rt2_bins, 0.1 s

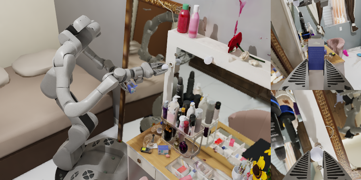R 526 124 648, 64 76 -10, -70 63 34, 40. L 250 241 337, 82 -55 -19, -58 -79 -21, 51. Camera 904 -1463 1579, -28 78 -56, 94 34 0

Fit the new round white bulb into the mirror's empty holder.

0 129 131 128 129 128 128 176 128 128 128 128 128 128 151
